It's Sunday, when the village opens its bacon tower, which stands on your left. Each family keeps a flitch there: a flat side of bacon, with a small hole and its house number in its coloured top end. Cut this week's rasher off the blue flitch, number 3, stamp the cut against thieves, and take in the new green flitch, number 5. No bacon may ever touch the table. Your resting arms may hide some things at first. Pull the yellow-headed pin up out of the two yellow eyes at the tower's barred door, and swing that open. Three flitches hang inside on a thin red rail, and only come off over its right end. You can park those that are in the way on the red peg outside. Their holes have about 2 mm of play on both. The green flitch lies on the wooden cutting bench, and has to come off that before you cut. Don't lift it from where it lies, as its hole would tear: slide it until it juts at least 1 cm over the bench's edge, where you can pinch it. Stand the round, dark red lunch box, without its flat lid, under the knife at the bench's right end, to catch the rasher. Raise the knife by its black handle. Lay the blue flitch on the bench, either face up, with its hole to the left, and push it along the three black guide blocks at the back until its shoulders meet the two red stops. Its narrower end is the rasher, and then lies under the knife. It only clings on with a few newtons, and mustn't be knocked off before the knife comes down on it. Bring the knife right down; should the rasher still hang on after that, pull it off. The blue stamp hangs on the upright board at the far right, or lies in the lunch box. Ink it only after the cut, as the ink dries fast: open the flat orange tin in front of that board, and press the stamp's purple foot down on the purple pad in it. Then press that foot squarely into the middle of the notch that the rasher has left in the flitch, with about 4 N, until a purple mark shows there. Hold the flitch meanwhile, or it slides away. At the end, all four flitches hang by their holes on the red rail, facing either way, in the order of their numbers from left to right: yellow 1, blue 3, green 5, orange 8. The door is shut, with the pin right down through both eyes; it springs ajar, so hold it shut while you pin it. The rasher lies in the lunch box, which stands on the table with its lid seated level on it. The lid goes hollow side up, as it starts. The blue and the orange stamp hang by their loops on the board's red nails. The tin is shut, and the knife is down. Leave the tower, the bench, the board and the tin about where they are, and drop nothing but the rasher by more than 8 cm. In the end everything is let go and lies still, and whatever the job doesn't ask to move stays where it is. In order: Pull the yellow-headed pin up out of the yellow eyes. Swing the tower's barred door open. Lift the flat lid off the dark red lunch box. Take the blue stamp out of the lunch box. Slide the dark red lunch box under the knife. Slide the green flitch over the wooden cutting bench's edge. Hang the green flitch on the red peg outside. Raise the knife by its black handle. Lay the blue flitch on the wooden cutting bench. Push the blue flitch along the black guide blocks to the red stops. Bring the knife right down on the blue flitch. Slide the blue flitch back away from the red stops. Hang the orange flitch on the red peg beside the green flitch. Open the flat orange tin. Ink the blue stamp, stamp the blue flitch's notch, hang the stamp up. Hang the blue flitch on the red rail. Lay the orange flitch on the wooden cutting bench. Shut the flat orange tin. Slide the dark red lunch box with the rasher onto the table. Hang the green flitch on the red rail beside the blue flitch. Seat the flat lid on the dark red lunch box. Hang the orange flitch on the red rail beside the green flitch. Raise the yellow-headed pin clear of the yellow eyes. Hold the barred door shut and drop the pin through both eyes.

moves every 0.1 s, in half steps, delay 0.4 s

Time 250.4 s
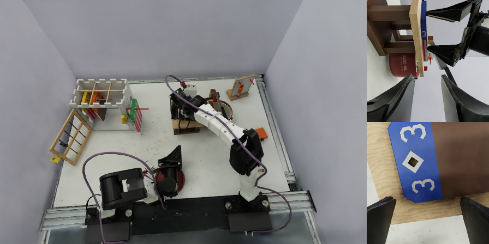C561 R500718376504581559599506485086 L494712336494500600497400499034

R516518495493536490489
R512516507496522494500
R526516504496514494500
R536516502498510494500
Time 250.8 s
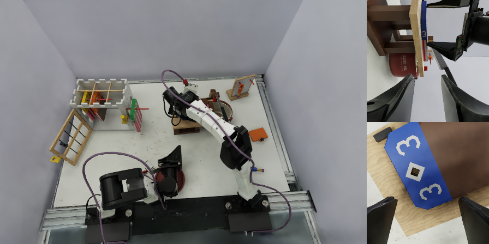C561 R497717380517580557592508461074 L494712336494500600497400499034

R546516499496508494500
R563518494495508492500
R571520493493508492500
R573522491491508489500
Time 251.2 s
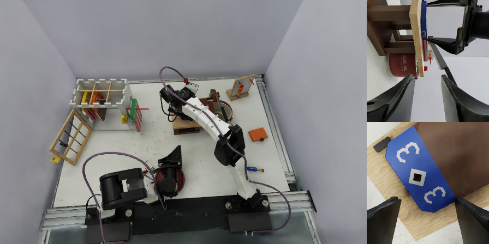C561 R496717382520580556589509456072 L494712336494500600497400499034

R563524486489506487500
R555526482487502487500
R552528477487502487500
R554528475487502487500
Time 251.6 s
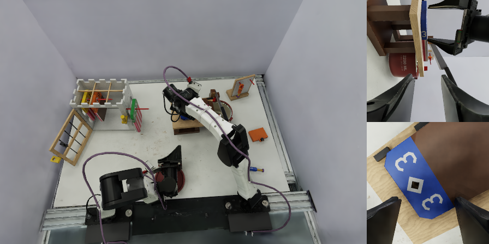C561 R500717384520579558588512454071 L494712336494500600497400499034

R558530474485504487500
R560532472483504485500
R558534470481504485500
R552534467481504485500
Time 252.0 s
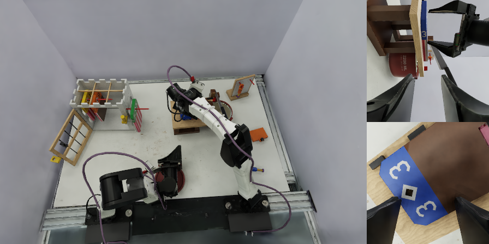C561 R502716385520578559588513454071 L494712336494500600497400499034

R548534467481504485500
R546534467481504485500
R546534467481504485500
R546534467481504485500
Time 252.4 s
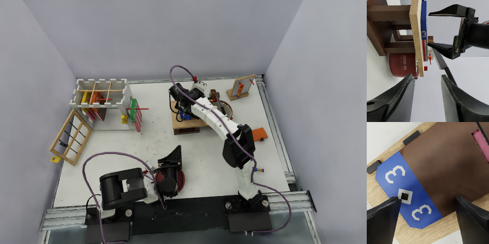C561 R504716385520578560587513453071 L494712336494500600497400499034

R546534467481504485500
R544534467481504485500
R538532468481502487500
R534532470483502487500
R532532470483502487500
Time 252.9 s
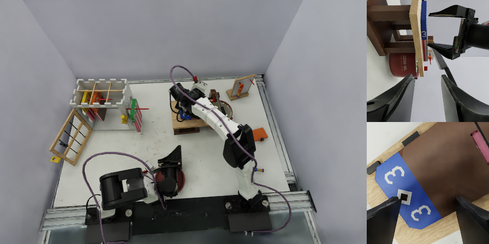C561 R505716385520577560587513453071 L494712336494500600497400499034

R528532472483500487500
R526530472483500487500
R526532472483500487500
R526530472483500487500
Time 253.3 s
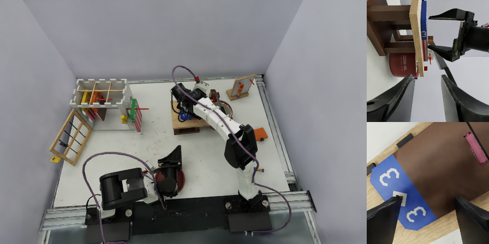C561 R506716385521578560587513452071 L494712336494500600497400499034

R526530472483500487500
R526532472483500487500
R526530472483500487500
R526530472483500487500
R526530474483500487500
R526530474483500487500
R500500500500500500500
hold
hold
hold
hold
R500500500
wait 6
R496498502
R492498503
R492498503
R492498503
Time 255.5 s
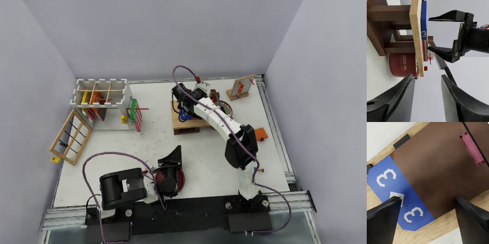C561 R508717384522578559587512452071 L494712336494500600497400499034

R492498503
R494498504
R494498502
R494498502
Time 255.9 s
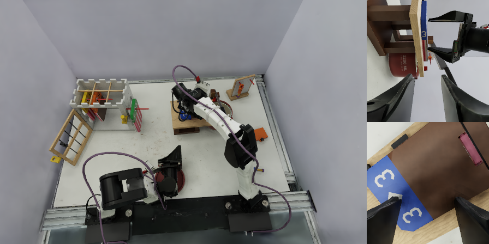C561 R508717384522578558587511452071 L494712336494500600497400499034

R494498504
R501494490498500498500
R507492478492502494500
R500482468491504491500
R495474460489508491500
R477474448487506489500
R468482438485506487500
R481492447485506487500
R484500463491506491500
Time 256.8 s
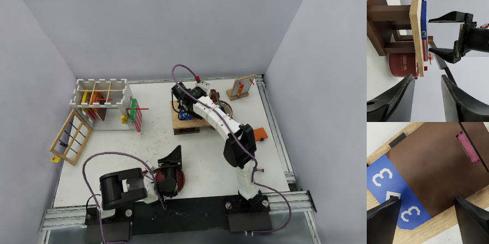C561 R507715383524579556587508451071 L494712336494500600497400499034

R491500481498506496500
R484494495504504500500
R482492501508504503500
R478490501508502505500
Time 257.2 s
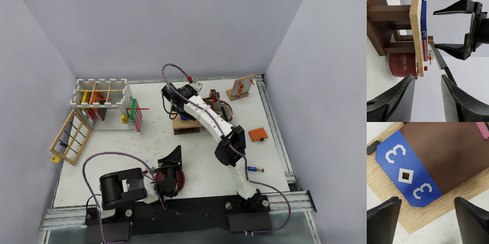C561 R500714377526581552588503452071 L494712336494500600497400499034

R480492499508502505500
R486496497506504502500
R492500495504504500500
R497504492502504498500
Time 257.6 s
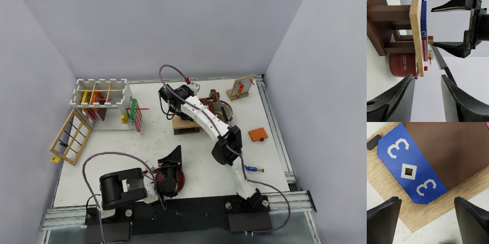C561 R498715378526581552587503452071 L494712336494500600497400499034

R501506490500504498500
R501504490
R503504490
R503504492
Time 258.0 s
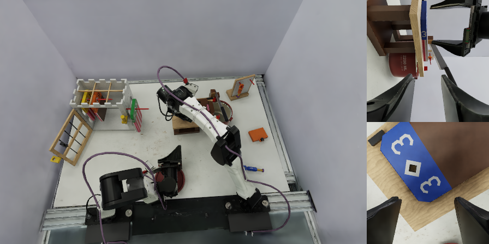C561 R496715378525581553588504452071 L494712336494500600497400499034

R503504492
R503502492
R503502492
R503502492
R503500492
R502498496
R502494498
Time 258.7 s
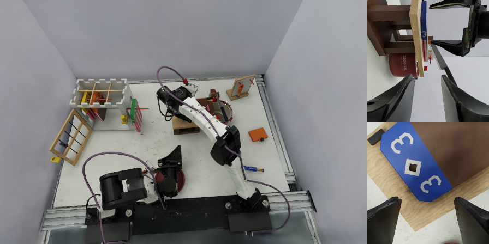C561 R496716377526581552587504451071 L494712336494500600497400499034

R504494498
R502494498
R502494498
R502494498
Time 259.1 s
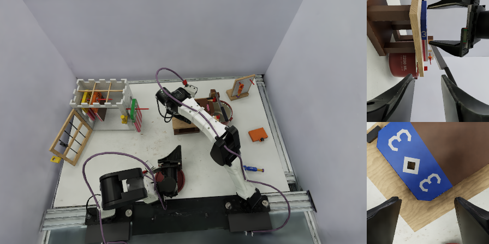C561 R496717377527581552587503450071 L494712336494500600497400499034

R502494498
R500494500
R500494500
R500494500
R500494502
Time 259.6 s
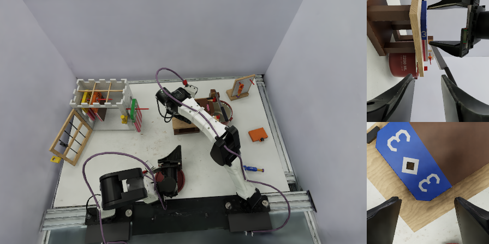C561 R497717376527581552587503450071 L494712336494500600497400499034

R500494502
R496498506504498502500
R491500509506498504500
R491508509506498504500
R491510509506498504500
R494508508506498504500
R496502504504498504500
R500498500504498502500
R502496498502498502500
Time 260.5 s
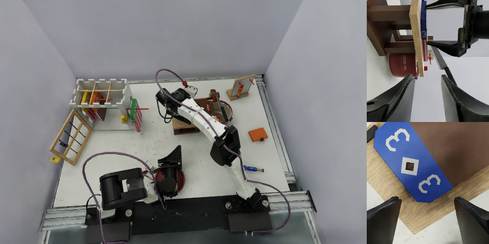C561 R496719376528581552587502450071 L494712336494500600497400499034

R502496500
R500494500
R500494500
R500494500
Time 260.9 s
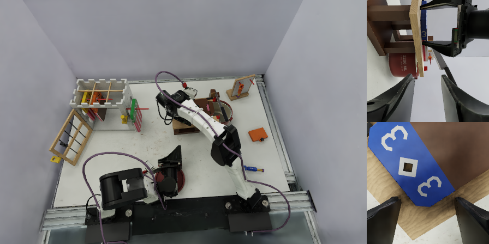C561 R497721376528581552587502450071 L494712336494500600497400499034

R500494500
R500494500
R498494502
R498496502
hold
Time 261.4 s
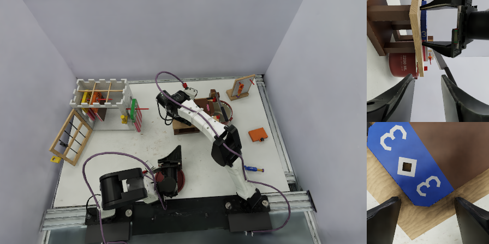C561 R497721376528581552587502450071 L494712336494500600497400499034

hold
hold
hold
hold
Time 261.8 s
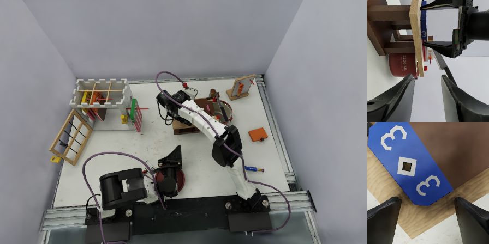C561 R497721376527581552587503451071 L494712336494500600497400499034

hold
R502500506
R503500510500498500500
R509498519502498502500
R512496525
R527496524
R539496521
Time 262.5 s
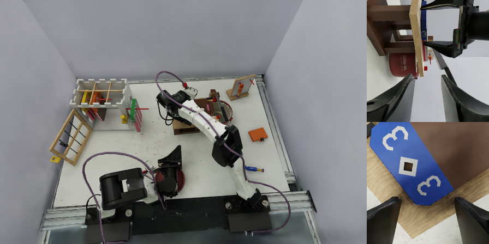C561 R497720376527581553587503451071 L494712336494500600497400499034

R543496515
R539496513
R539500513
R535504512
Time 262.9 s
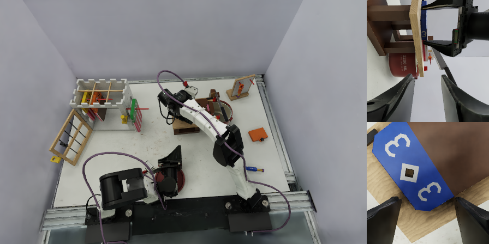C561 R499721379526580554588503452071 L494712336494500600497400499034

R527506512
R525510512
R523512510
R527514510
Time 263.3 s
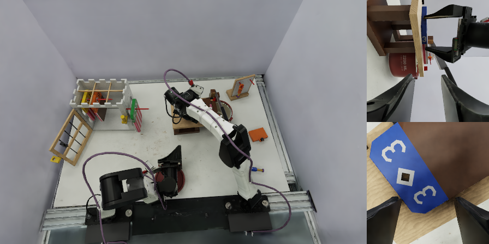C561 R504719379525580555588505453071 L494712336494500600497400499034

R532516506496504498500
R536516504494506496500
R534518502494506494500
R530518502492506494500
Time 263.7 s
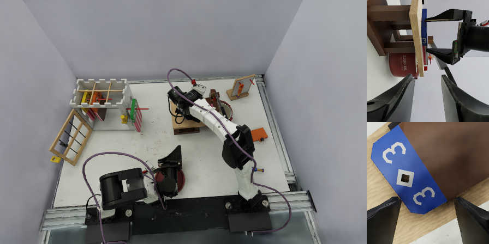C561 R506719380523580556588506454071 L494712336494500600497400499034

R528520502494504494500
R528518502492504494500
R528520502492504494500
R526518502492504494500
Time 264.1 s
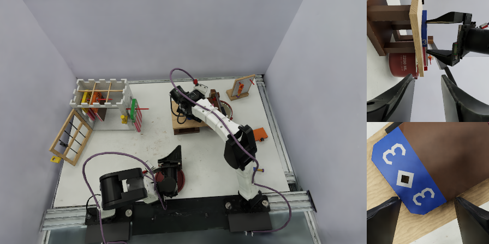C561 R507718380523580556588507453071 L494712336494500600497400499034

R526520502492504494500
R526518502492504494500
R524518502495504492500
R524518500495504492500
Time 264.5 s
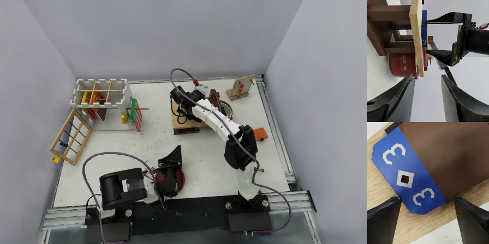C561 R507718380522580556588508453071 L494712336494500600497400499034

R522516501497504492500
R522516501497504492500
R520516501497504492500
R520516501497504492500
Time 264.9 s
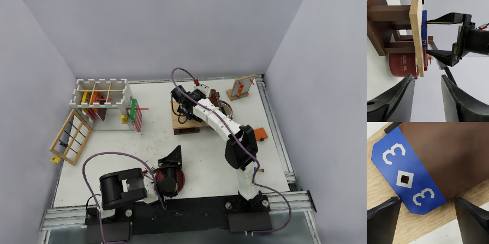C561 R507718380521581555588508453071 L494712336494500600497400499034

R520516501497504492500
R520516501497504490500
R520516501497504492500
R520516501497504492500
R520516501497504492500
R520516501497504490500
R518516495495506490500
R515516489493510490500
R507516486495508490500
R499516486495508490500
R485518487497504492500
R477518486497502492500
R477518486497502492500
R471518488498500494500
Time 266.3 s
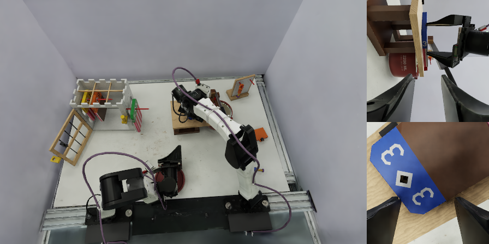C561 R509718380524581554587507451071 L494712336494500600497400499034

R465520490
R461520489
R463520490
R465520490
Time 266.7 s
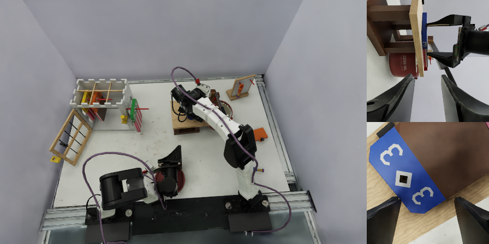C561 R509718380526581553586505450071 L494712336494500600497400499034

R467522490
R464522492
R464522492
R464522492
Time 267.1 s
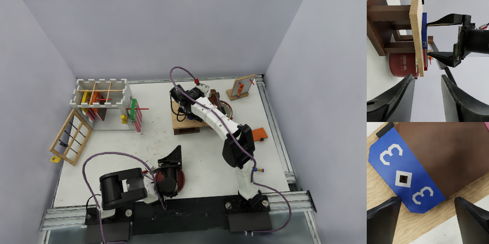C561 R509718380528580553586504450071 L494712336494500600497400499034

R469520490
R478510495
R484498499502498506500
R484498499499496508500
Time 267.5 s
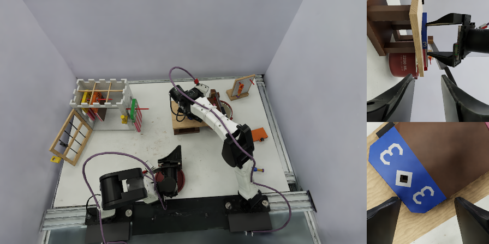C561 R508719379528580552586502450071 L494712336494500600497400499034

R484498499500496506500
R484498499500496506500
R484498499500496506500
R486498501500496506500
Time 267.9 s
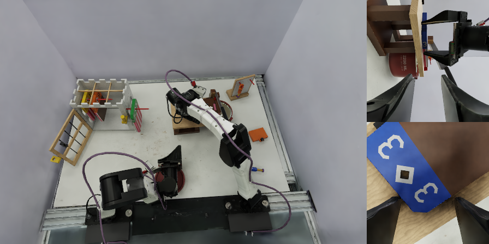C561 R507721379530580552586500449071 L494712336494500600497400499034

R488498501
R494496502
R498496502
R498496502
R498496502
R500496502
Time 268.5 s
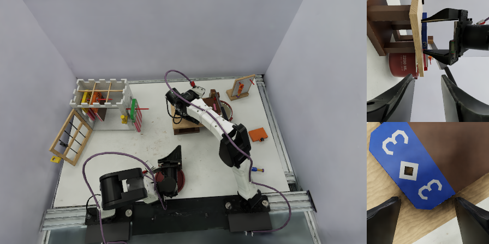C561 R505721378528581552587502450071 L494712336494500600497400499034

R502496502
R504496502
R506496502
R508496503
R508496503
